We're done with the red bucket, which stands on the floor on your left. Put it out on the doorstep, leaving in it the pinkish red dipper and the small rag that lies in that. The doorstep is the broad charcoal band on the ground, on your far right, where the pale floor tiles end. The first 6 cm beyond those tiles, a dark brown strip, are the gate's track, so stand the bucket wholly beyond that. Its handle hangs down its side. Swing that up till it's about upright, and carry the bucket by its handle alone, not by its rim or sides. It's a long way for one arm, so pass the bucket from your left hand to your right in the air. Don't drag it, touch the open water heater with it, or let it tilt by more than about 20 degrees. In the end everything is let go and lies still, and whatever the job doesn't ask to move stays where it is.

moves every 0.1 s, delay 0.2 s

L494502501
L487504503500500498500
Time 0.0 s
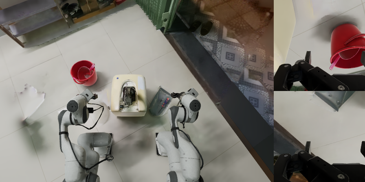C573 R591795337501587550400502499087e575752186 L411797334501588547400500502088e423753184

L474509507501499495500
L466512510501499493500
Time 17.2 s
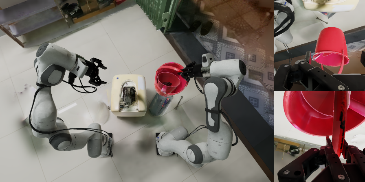C573 R577719349448579533445499416020e601732228 L461705334562578501498500600087e388735256

R564507514501520500490 L499503496
R565508514501520500490 L499503496
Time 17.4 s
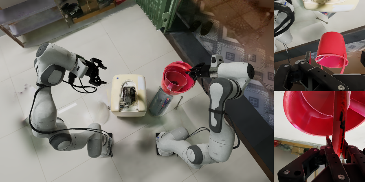C573 R591721352454579540434500425020e601732226 L461705334562578501498500600087e388735256

R565510514501520499490 L499502497
R564510514501521499490 L499501498
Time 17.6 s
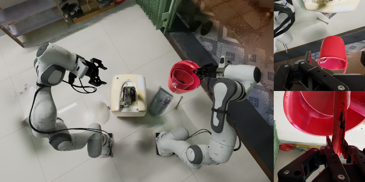C573 R604723354460579547424499436020e601732225 L461705333562579500499500600087e388735256

R565511513501521499490
R565513512501521499490
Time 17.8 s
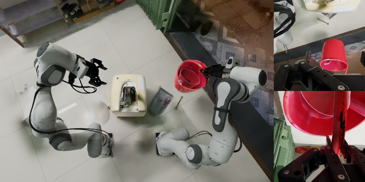C573 R617725357467579552415499448020e600732225 L460706333562579500499501600087e388735256

R565514512500520499490
R564515512501520499490
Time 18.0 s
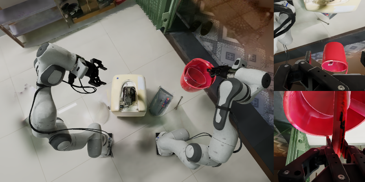C573 R634729359478579557406499465020e598731226 L460706333562579500499501600087e388735256

R565516511501521499490
R564517510501521499490
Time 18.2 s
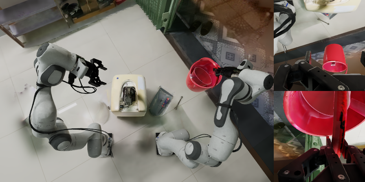C573 R647733362487579560402499480020e597730228 L460706333562579500499501600087e388735256

R564519509500520499490
R564520510500520499490
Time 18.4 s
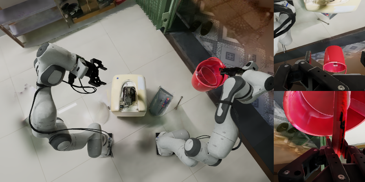C573 R657737363494579561400499491020e597729231 L460706333562579500499501600087e388735256

R563520509501519499490
R563521508501519498490
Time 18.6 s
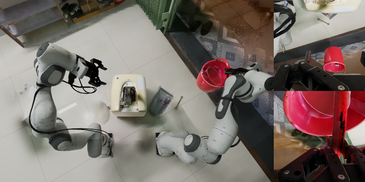C573 R670742365503579561400499506020e596728236 L460706333562579500499501600087e388735256

R563523507501519498490
R562524507500519498490
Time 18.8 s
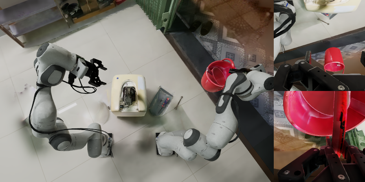C573 R685749367513579560403499524020e595727244 L460706333562579500499501600087e388735256

R560526507500519498490
R560527506500519498490
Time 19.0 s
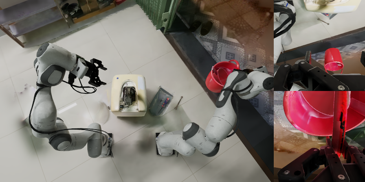C573 R695754368520579558406499534020e594728252 L460706333562579500499501600087e388735256

R558529506500518498490
R558530505500517498490
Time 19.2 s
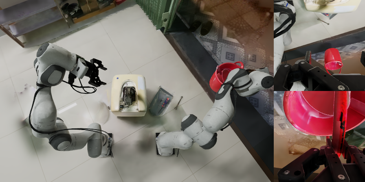C573 R706761369528579554412499547020e593729264 L460706333562579500499501600087e388735256

R554532505500516498490
R553534504501516498490
